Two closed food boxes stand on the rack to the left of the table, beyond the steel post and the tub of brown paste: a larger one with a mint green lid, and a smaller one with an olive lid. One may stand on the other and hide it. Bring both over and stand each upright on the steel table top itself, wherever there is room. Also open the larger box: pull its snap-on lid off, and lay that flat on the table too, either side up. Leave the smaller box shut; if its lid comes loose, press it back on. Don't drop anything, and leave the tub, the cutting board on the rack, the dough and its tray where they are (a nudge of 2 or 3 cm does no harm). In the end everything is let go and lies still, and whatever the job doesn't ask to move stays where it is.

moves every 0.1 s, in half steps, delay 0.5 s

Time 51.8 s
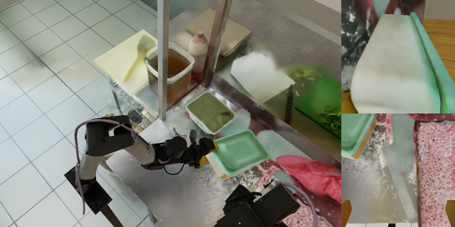C557 R557686295535586537570503429094 L541745365593528524526404512075

L497498503502500504519
L500500503501500508519
L506506502499502520518
L511514496495506532500
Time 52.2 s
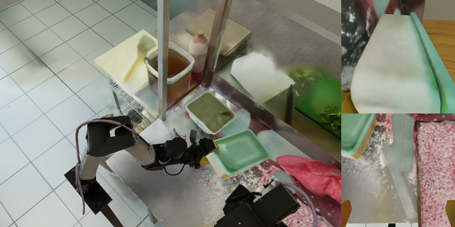C557 R557686295535586537570503429094 L541745365593528525526404512075

L513518493493508541500
L513518487491512544500
L508516483489512545500
L505516481490514548500
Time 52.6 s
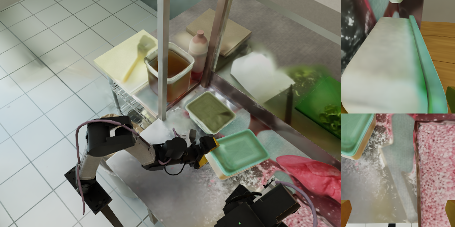C557 R557686295535586537570503429094 L541745367592528528526404511094

L499518479488514547500
L493520477487514546500
L480526474487514538500
L470532471487512536500
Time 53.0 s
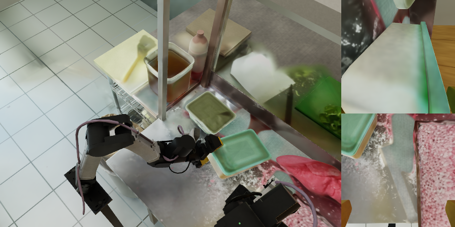C557 R557686295535586537570503429094 L544748369586541529539409512094

L461538469486512530500
L457542468487512528500
L449538467488512524500
L440540462490512522500
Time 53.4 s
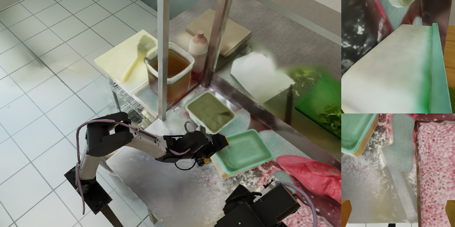C557 R557686295535586537570503429094 L547748369580553528552415514094

L433536456491510518500
L438520453492506509500
L453502444498498496500
L454524430501490493500
